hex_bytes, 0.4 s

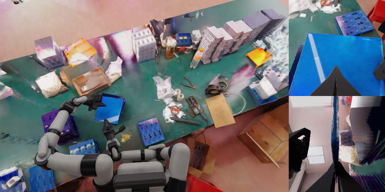R -258 1106 277, -37 6 93, -2 100 -7, 3. L -263 1046 365, 74 67 -2, -3 0 -100, 0. Camera 1354, 0 92 38, 100 0 0

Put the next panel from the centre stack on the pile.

AA08056AC8147357EFFFF800800800800800800FFF
